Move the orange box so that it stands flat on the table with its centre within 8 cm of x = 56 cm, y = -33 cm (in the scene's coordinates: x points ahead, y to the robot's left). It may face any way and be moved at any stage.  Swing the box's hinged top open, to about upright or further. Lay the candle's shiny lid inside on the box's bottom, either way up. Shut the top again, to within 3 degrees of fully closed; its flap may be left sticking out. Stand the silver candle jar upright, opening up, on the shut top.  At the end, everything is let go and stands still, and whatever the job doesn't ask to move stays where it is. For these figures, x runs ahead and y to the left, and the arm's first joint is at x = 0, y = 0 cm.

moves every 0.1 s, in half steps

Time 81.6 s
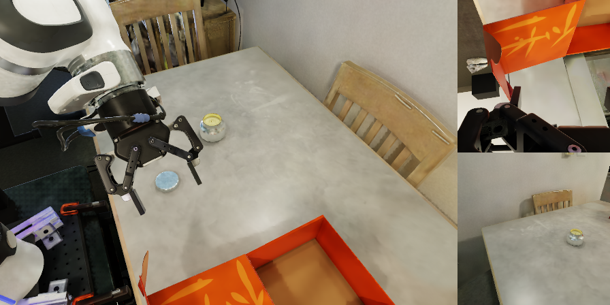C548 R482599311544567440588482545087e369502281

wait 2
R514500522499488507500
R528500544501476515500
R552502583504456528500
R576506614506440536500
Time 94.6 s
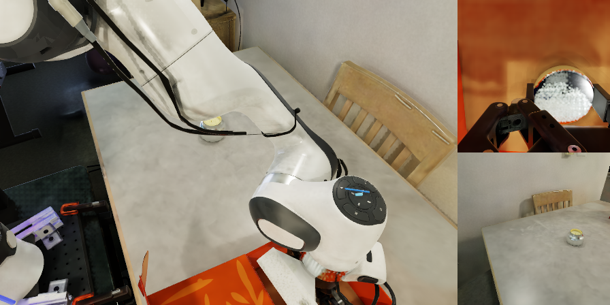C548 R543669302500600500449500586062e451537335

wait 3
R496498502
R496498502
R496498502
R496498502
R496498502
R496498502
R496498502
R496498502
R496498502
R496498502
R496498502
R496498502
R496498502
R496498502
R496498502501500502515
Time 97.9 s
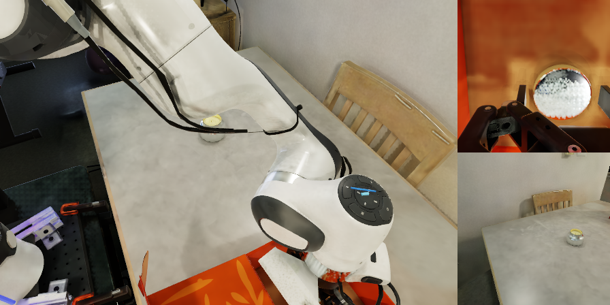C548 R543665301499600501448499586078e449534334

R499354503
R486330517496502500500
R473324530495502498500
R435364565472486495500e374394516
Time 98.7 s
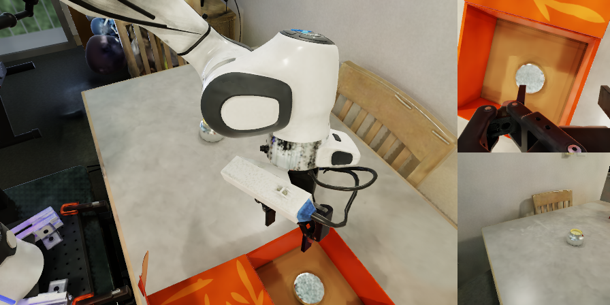C548 R525631315504595468432526568078e419511341

R404496571455466479500
R438492532467474481500
R426486520457468480500
R451484520466474480500
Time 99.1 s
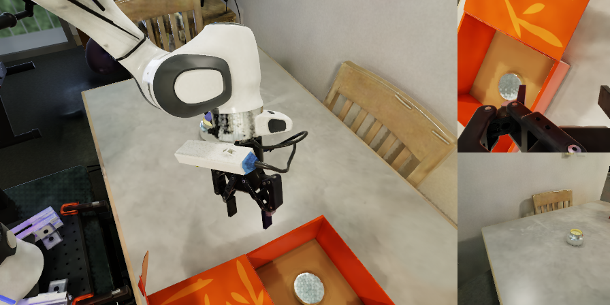C548 R509632321513586450423540549078e403509347

R429488500455466477500e378520564
R410490481444458473500e344546590
R387494457435450469500
R377494446432446467500
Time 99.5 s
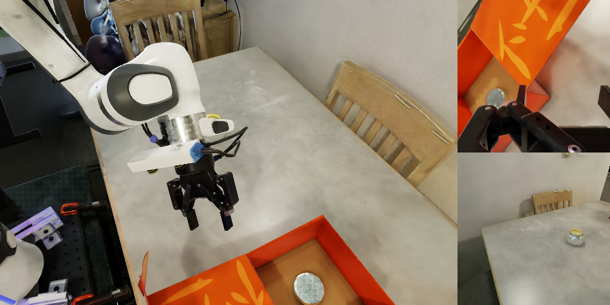C548 R489637317526570434416550521078e386513355

R405494426431446465500
R440490412432446462500
R486486421447456465500
R517484439460464469500
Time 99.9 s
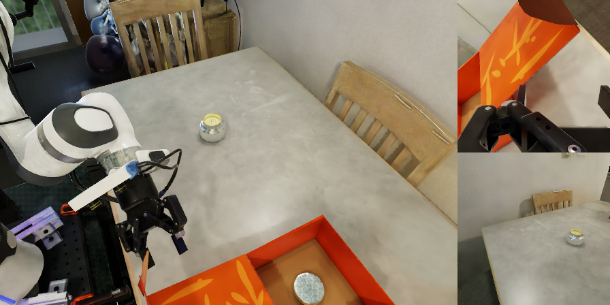C548 R473641302546545424419557485078e363530369

R538480473477476474500
R543480504489482481500
R542484523499488485500e485542518
R535490531505490488500e493520508
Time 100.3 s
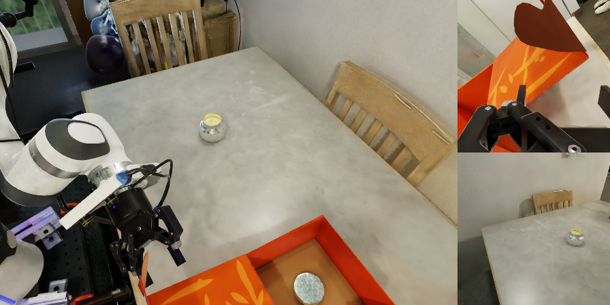C548 R474639296553535423424559473078e357542374

R532494533508492489500
R531496536509494488500
R528492530506496490500
R522492520503496494500
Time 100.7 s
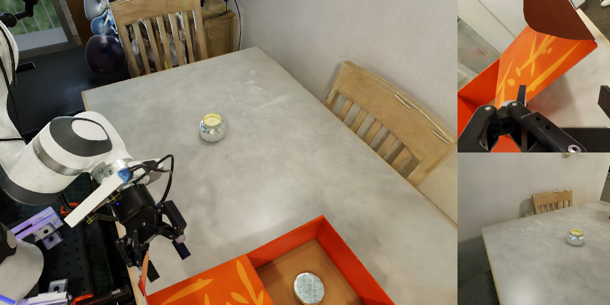C548 R476639300556535425426562474078e357543375

R513494511
R505496502
hold
hold
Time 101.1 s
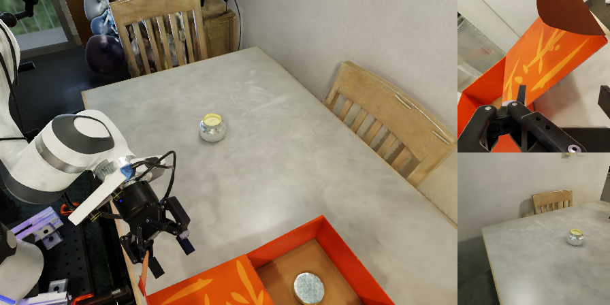C548 R478638301558534426427563473078e357544375

R496502497
R496502497
R496502497
R496502497
R496502497
R496502497
R496502497
R497502499
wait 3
R508506482500500500494
R520510462500500500494
R532512442500502500495
R543510429
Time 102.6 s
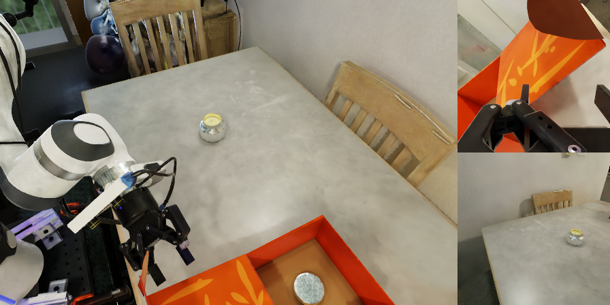C548 R478640298557537426426563475071e359546377

R500500500500500500500
R500500500500500500500
R500500496
R500500496
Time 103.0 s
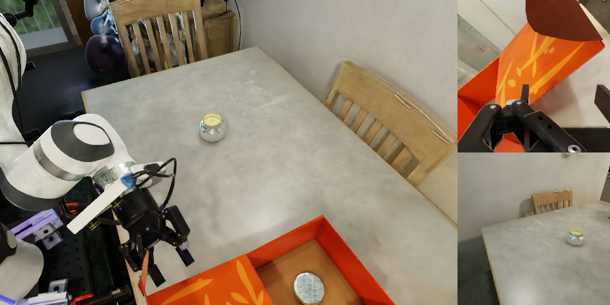C548 R478640298557537426426562475071e360545377

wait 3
R504502500499506498500
R505502502497512499500
R509504504496520497500
R512506509494528497500
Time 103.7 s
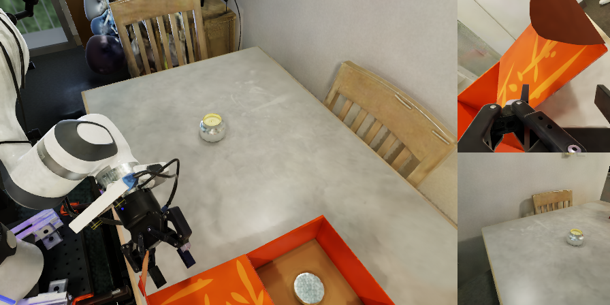C548 R479639297554535424426563477071e362545378

R511512517494536497500
R511516521495540498500
R507518521496532500500
R506518519496532502500
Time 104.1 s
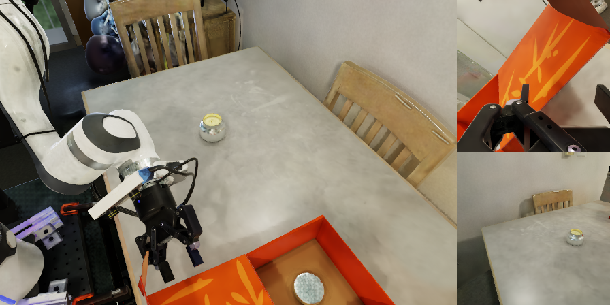C548 R482639298544531416426566486071e371541378

R502516517495532503500e576474497
R497512515496526505500e560476497
R498512517497526504500
R495512516497526504500
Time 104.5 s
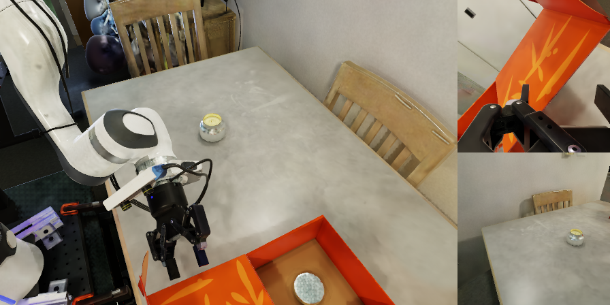C548 R484640299534529411426567493071e379540379

R493512517497524504500
R492512518497520506500
R490512515498516505500
R487510514499512507500
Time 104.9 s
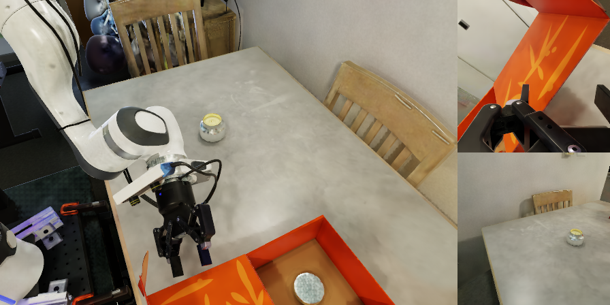C548 R485641299528528408426568498071e383540379

R483510511499508507500
R483508511499506507500
R482508510499506507500
R485508510498506505500
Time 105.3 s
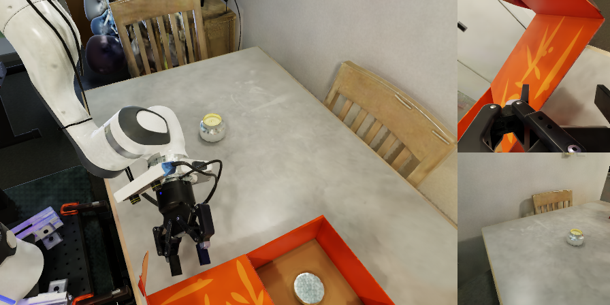C548 R484641300526527407425566499071e383540379

R490504508
R496502505
R500500500
hold
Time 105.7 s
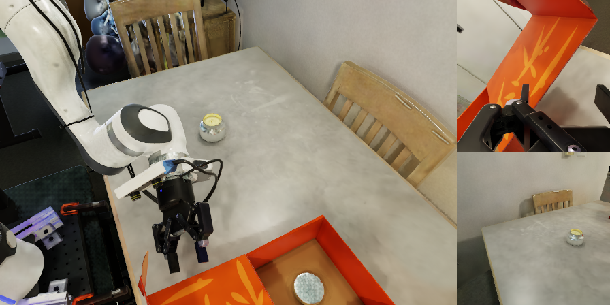C548 R483642301524528407424565500071e384540379

hold
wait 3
R511500483
R520500466
R530500450
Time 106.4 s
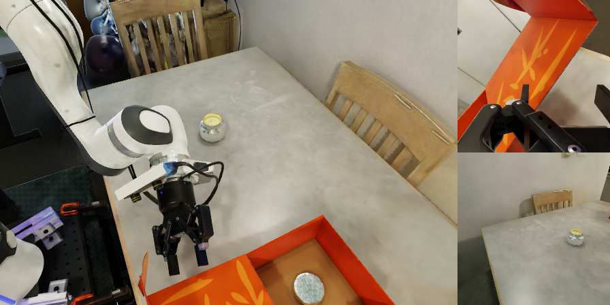C548 R483642299522528407424565501071e386540379

R542500439
R548494437498492501500
R549488439496490502500
R543470458484482513500
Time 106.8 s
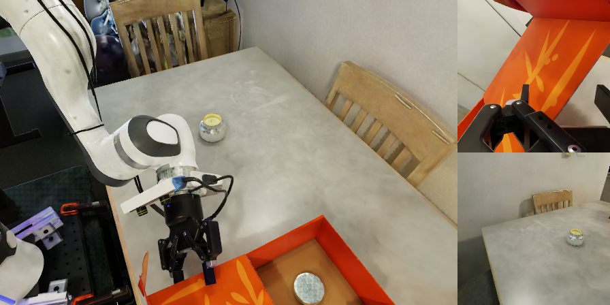C548 R487642291521528406423564502071e391541380

R538454477474474523500
R539438497464464538500
R542424509457458546500
R546416518455456552500
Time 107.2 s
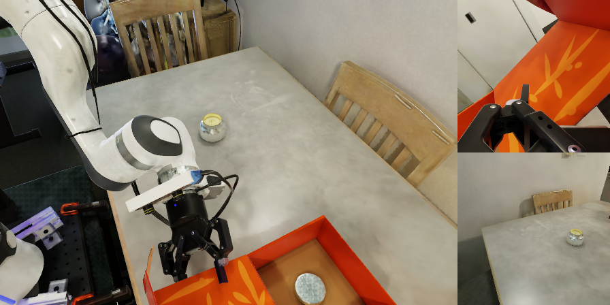C548 R492636290529520406413546483071e391542380

R546412523455454554500e451492497
R551418527456454558500e457482492
R552426529460456560500
R551440531472456565500
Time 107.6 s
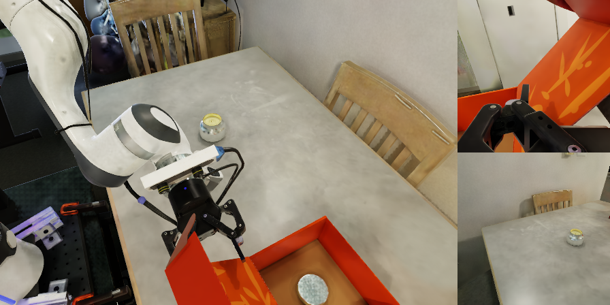C548 R501624294545510411411513457071e387540379

R549450535484456570500
R551460538487458573500
R551470543487462576500
R556484549487464576500
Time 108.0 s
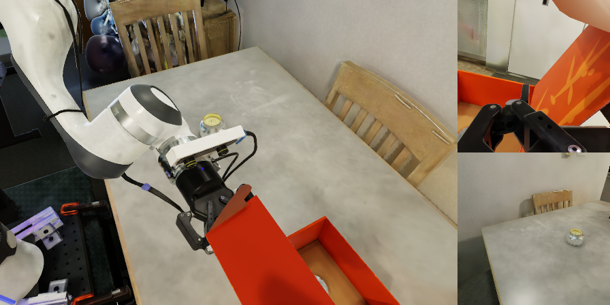C548 R510616299556518419422478442071e387532374

R563492557488466577500
R574502560491470576500e566398405
R583510560496474575500e587404396
R584524554491476571500
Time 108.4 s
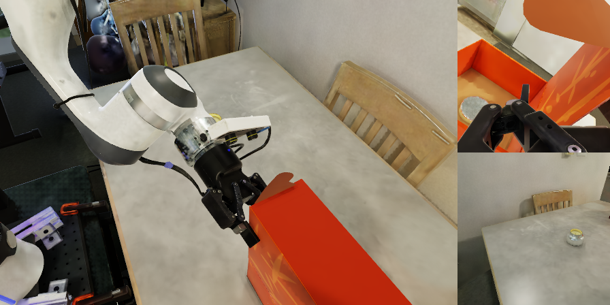C548 R520615305557532424443448436071e394522366

R583536553485476565500
R574552553480474559500
R567562552475472555500
R553564546476472547500
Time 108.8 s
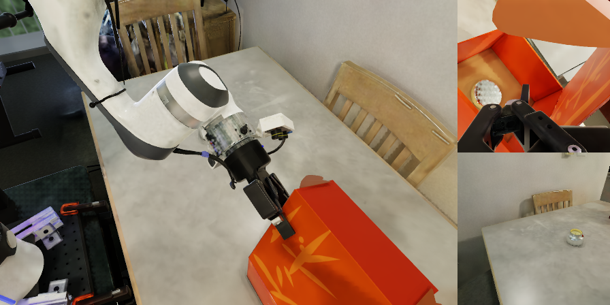C548 R531621310554541427468430437071e407519359

R541562541477476542500
R532560533481478536500
R526558527481480531500
R520560523482482530500
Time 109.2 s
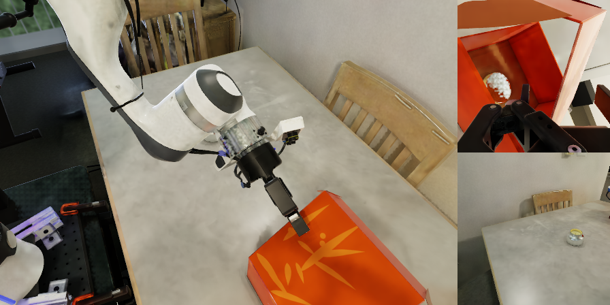C548 R536627314554544428486421441071e414521359

R517564523484482529500e537534514
R505558534487484523500
R493548542492488518500
R481536549493490513500
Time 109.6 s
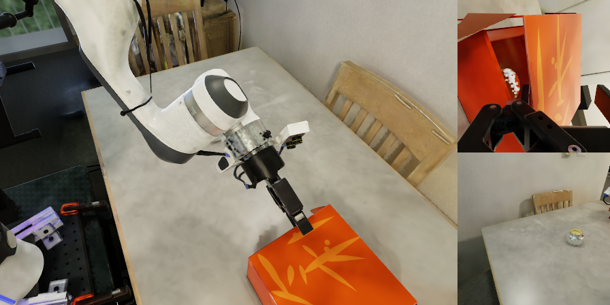C548 R538632317553546429496418443071e417523359

R473530556494492510500
R465526558493494508500
R462522560493494508500
R457518562495494507500
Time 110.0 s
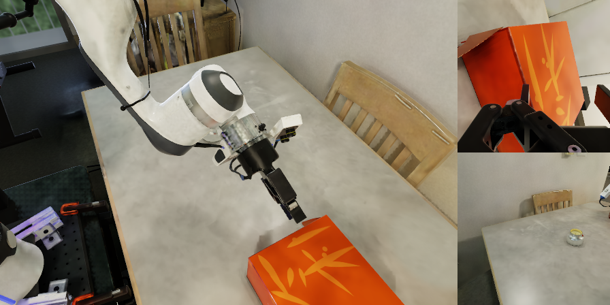C548 R536633324554546429498417444071e416523360

R453514564495496507500
R452508563497496506500
R451502561498496508500e474482494
R460504544498496508500e480484493
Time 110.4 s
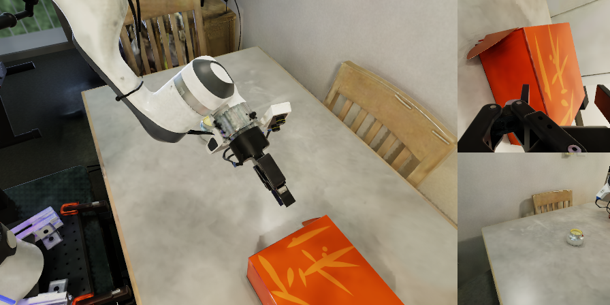C548 R532632331554545429498416445071e412522361

R468510529498496508500
R476514515498496508500
R478518510498496508500
R479520507498496508500
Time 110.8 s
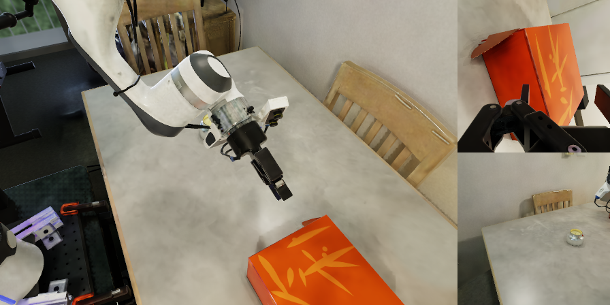C548 R531631333554546429498417445071e412521359

R479520507498496508500
R479520507498496505500
R483514502
R489508501
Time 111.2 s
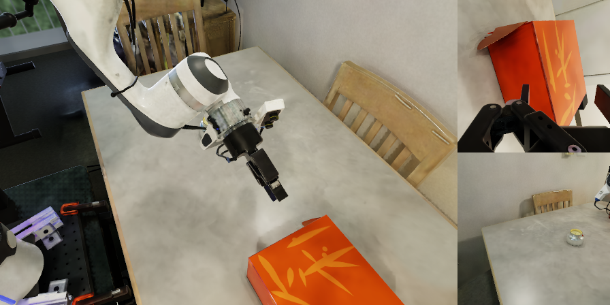C548 R529633334553546429501416446071e411521360

R496504500
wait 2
R503498501
R503498501
R503498501
hold
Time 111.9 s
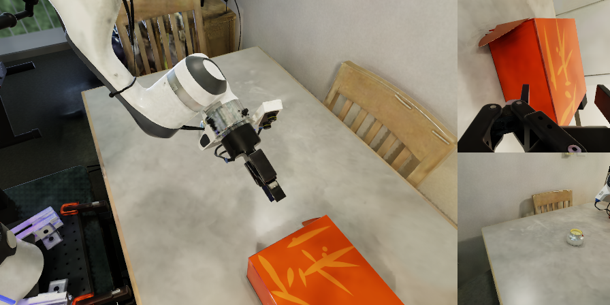C548 R528633334553546429501416446071e411521360

hold
hold
hold
hold
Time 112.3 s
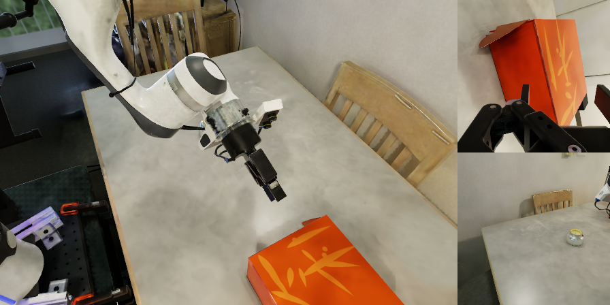C548 R528633334554547430502416446071e411521360

R488502525510508501516
R478502551521514505516
R458504594537524509514
R446500627547532515500
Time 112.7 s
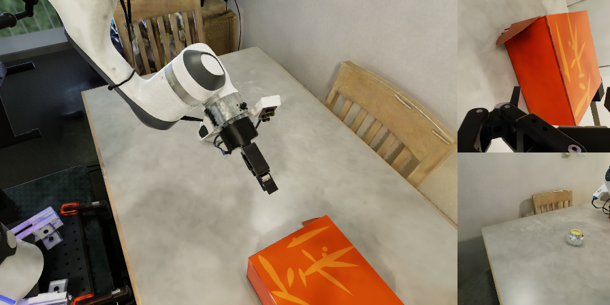C548 R524635342548556433498424435087e410519358

R436494649553538519500
R432492655557540521500
R432492655560542522500
R432494651560542522500e523478455
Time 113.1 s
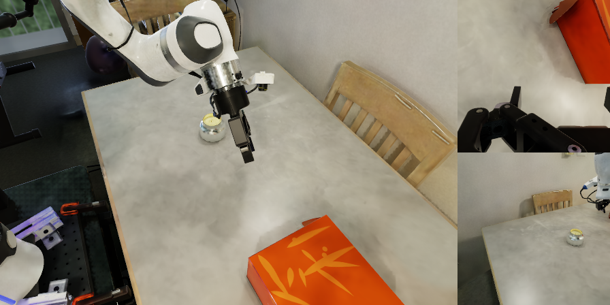C548 R514635366531579447489447416087e409514353

R431496649560542522500e525484462
R429498650558544523500
R428500651558546523500
R425502655558546523500
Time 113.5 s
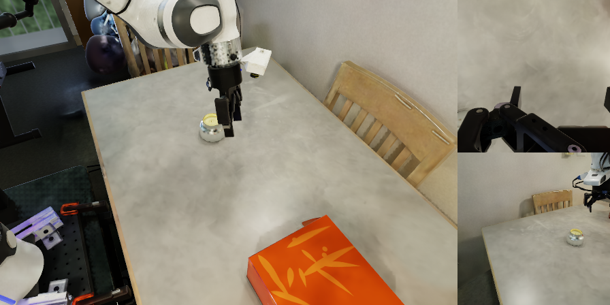C548 R503635389514595471474475407087e411512348

R423512656560546522500
R427520658562546521500
R441552635543534515500
R450578609524522510500
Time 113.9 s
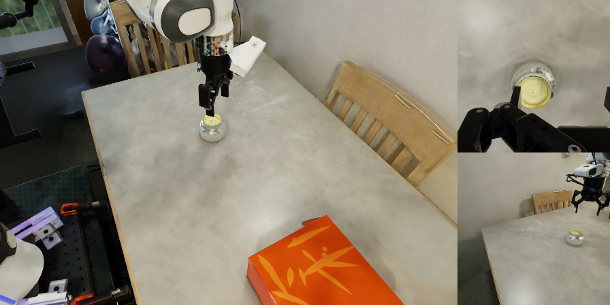C548 R493636411502600498458499409087e411512348

R466588576507512505500
R479590557500508504500e531548549
R493570538499506503500e530540538
R504548525499506503500
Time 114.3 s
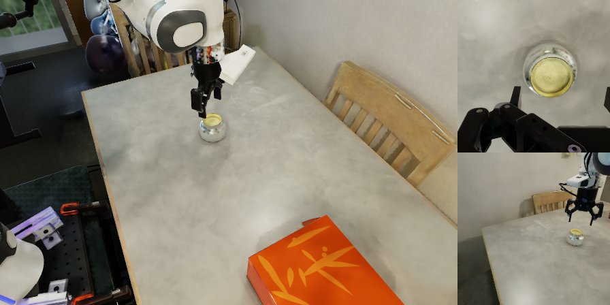C548 R488645419501600500456500410087e413515352

R510530515
R510522510
R507520512
R504522511
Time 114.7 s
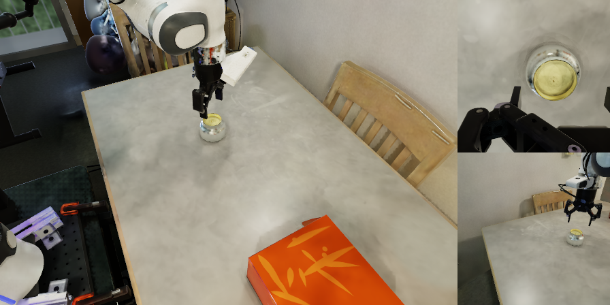C548 R489646419501600500455501411087e414516353

R503522510
R503518505
R502510504
hold
